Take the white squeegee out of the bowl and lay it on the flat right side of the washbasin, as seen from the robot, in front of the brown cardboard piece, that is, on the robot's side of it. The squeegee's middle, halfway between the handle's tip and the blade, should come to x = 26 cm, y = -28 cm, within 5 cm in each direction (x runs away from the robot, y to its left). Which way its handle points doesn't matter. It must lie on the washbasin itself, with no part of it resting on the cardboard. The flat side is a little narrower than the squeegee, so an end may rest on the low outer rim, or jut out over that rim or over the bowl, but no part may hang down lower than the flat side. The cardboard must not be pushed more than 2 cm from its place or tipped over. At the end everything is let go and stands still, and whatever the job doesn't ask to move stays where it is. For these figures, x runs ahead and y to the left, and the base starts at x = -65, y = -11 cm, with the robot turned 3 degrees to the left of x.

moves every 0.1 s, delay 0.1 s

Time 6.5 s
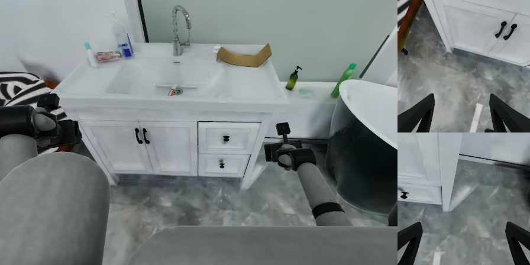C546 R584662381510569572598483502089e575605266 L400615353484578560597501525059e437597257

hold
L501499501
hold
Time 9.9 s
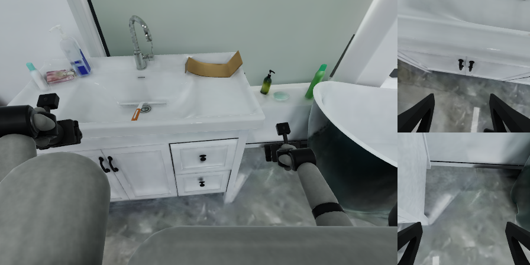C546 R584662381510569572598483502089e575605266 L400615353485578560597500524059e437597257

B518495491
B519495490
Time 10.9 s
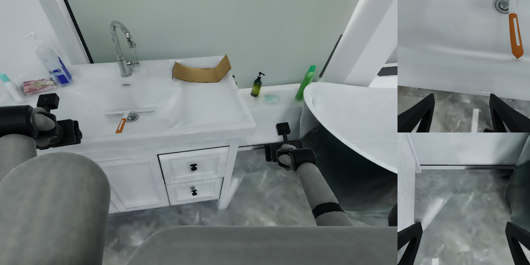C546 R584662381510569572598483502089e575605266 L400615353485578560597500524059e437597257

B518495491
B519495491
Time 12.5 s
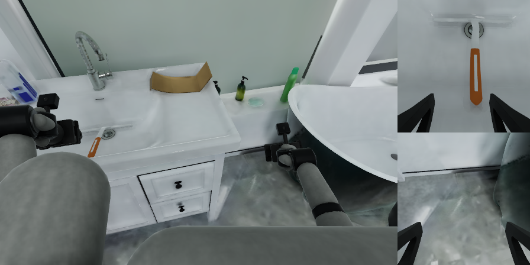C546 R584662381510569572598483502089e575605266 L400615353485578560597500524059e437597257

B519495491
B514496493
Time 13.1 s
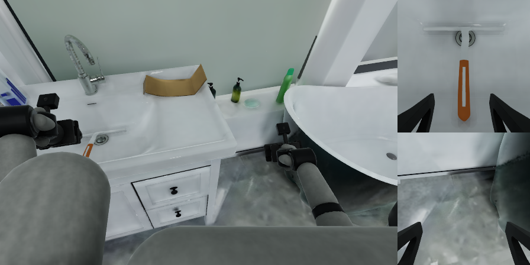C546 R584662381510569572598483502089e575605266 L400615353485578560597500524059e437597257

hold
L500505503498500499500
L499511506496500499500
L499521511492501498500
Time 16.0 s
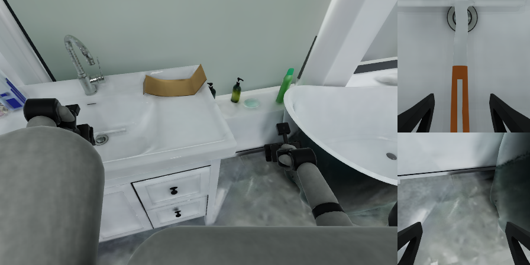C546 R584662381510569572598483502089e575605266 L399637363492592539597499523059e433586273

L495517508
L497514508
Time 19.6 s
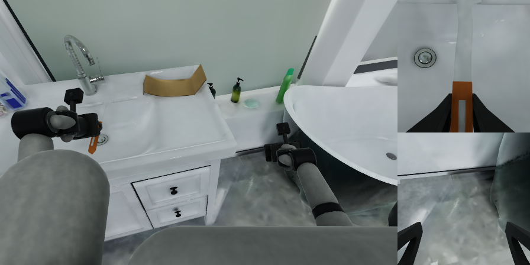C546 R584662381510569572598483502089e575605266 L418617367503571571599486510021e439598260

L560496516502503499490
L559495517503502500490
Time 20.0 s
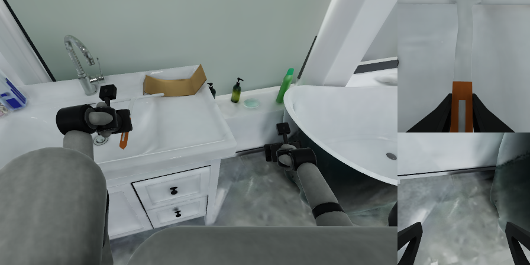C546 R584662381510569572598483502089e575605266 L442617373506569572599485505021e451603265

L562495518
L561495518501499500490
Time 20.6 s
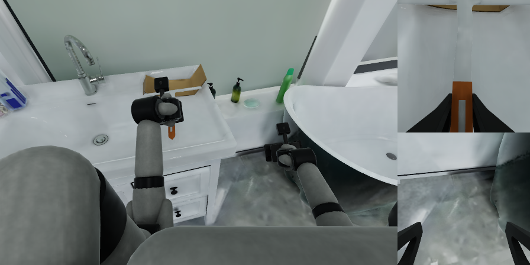C546 R584662381510569572598483502089e575605266 L480616383505568573599486506021e477604274

L541508512
L526516508
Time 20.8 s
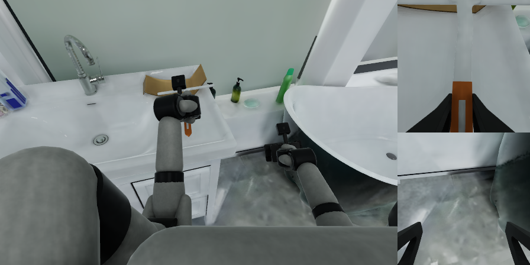C546 R584662381510569572598483502089e575605266 L492617387506567574599485506021e484603276

L509516503e517499496
L503516500e516499494
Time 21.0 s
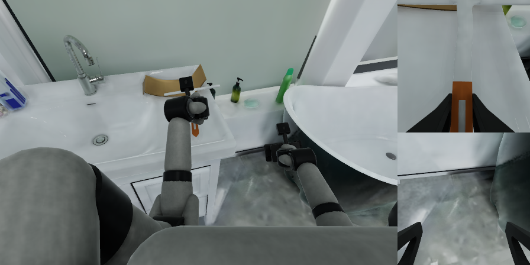C546 R584662381510569572598483502089e575605266 L495620388504567574599486507021e488603276

L506506500
L504502500
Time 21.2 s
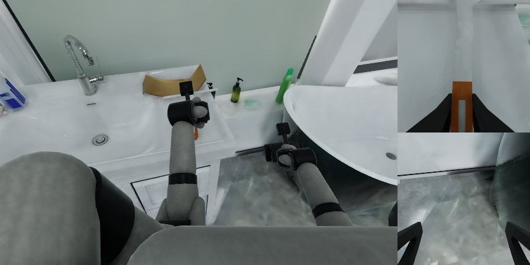C546 R584662381510569572598483502089e575605266 L495623388503568574599486508021e490603275

L503499501
L503499501
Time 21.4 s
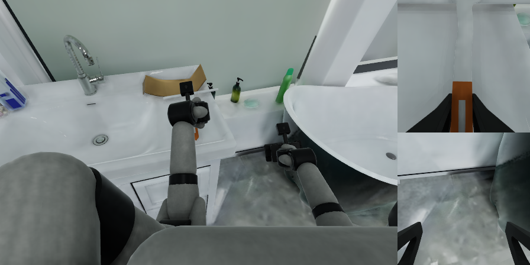C546 R584662381510569572598483502089e575605266 L495623388504568574599486508021e491603275

L503499501
L503499500
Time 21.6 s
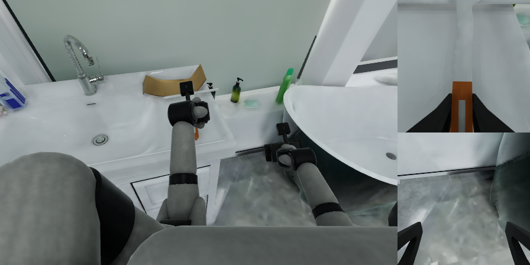C546 R584662381510569572598483502089e575605266 L495623388504567574599486508021e491603275

L502499500
hold
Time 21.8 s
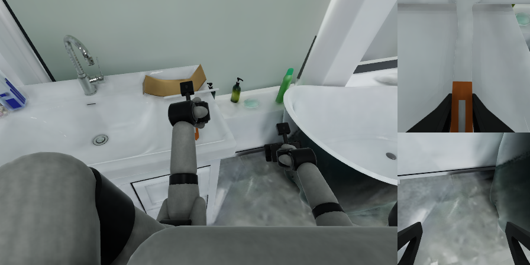C546 R584662381510569572598483502089e575605266 L495623388504567574599486508021e491603275

hold
hold
L500499500500499500531
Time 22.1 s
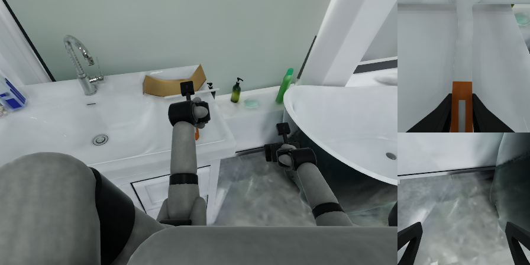C546 R584662381510569572598483502089e575605266 L495623388504567574599486507021e491603275

L500499500500499500531
L500499500500500500527
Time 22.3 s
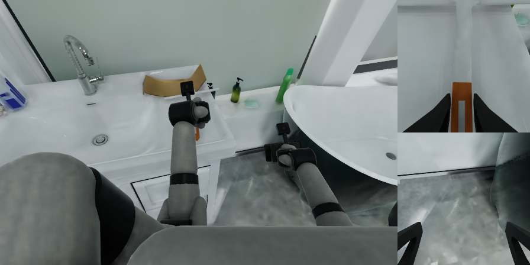C546 R584662381510569572598483502089e575605266 L496623388504567574599485508024e491603275

L499500499500500500508
hold
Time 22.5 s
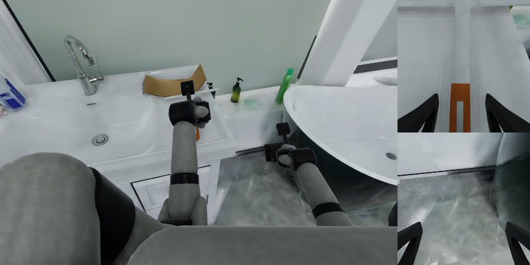C546 R584662381510569572598483502089e575605266 L496623388505567574599485508050e491603275

hold
hold
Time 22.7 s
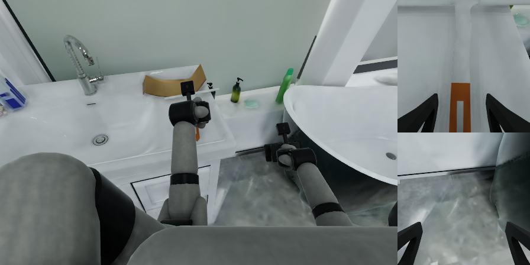C546 R584662381510569572598483502089e575605266 L496623388505567574599485508051e491603275

hold
L499491497
L499482494
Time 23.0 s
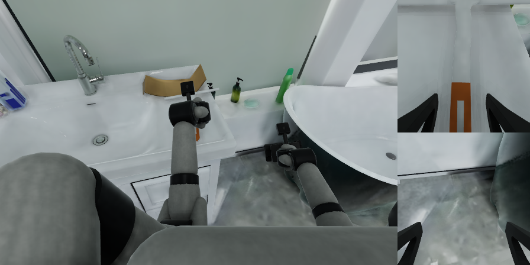C546 R584662381510569572598483502089e575605266 L496623388504567574599485508051e491603275

L496466490500502500500
L491458487500503500500e504495505
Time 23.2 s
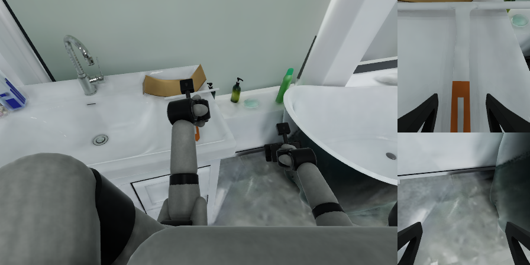C546 R584662381510569572598483502089e575605266 L496620387505567574599485507051e491603275

L490461490501503500500e504495506
L494471494501503499500
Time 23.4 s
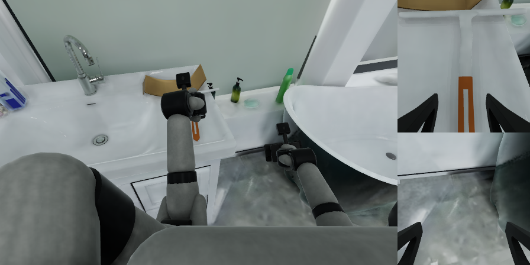C546 R584662381510569572598483502089e575605266 L493611383506568574599486505051e492602275

L498485497
L499494499
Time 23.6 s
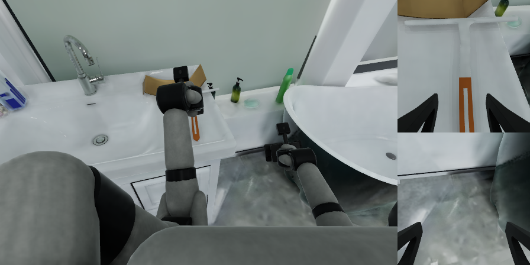C546 R584662381510569572598483502089e575605266 L492607382508567574599485503051e492602276

hold
hold
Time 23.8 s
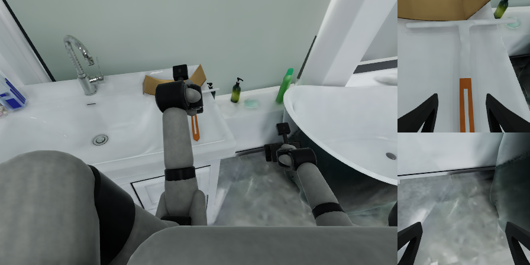C546 R584662381510569572598483502089e575605266 L492606382508567574599485503051e491602276

L501498500
L501498500
L500498500
L500498500
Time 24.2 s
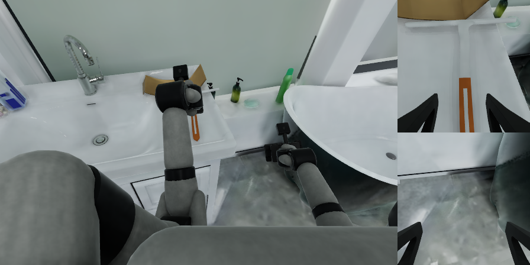C546 R584662381510569572598483502089e575605266 L492606382508567574599485503051e491602276

L500498500
hold
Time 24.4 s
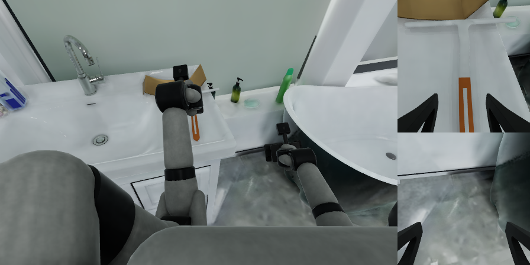C546 R584662381510569572598483502089e575605266 L492606382508567574599485503051e491602276

L500498500
hold
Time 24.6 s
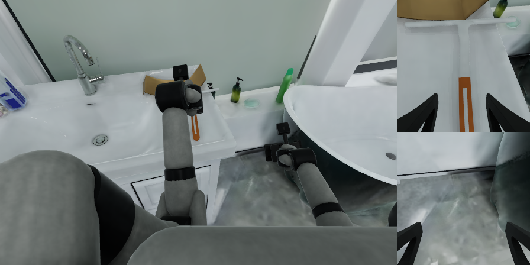C546 R584662381510569572598483502089e575605266 L492606382508567574599485503051e491602276

hold
hold
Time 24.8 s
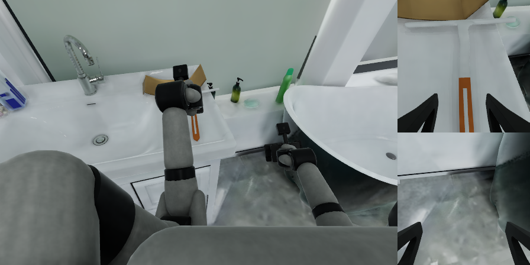C546 R584662381510569572598483502089e575605266 L492606382508567574599485503051e491602276

hold
hold
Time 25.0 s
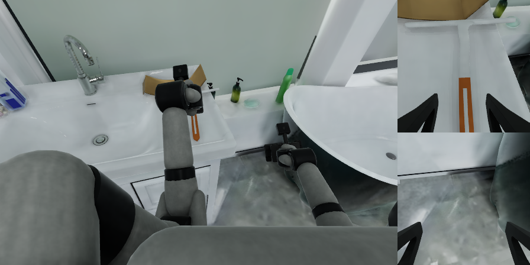C546 R584662381510569572598483502089e575605266 L492606382508567574599485503051e491602276

hold
hold
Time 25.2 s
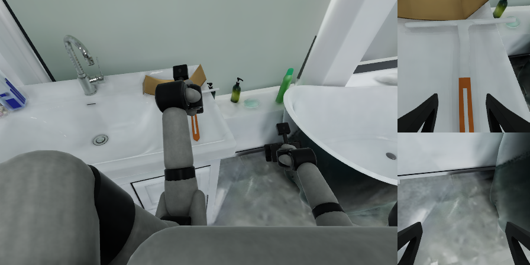C546 R584662381510569572598483502089e575605266 L492606382508567574599485503051e491602276

hold
hold
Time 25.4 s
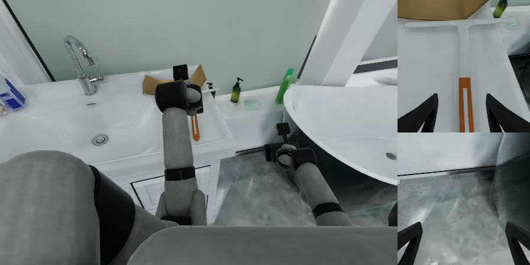C546 R584662381510569572598483502089e575605266 L492606382508567574599485503051e491602276

done
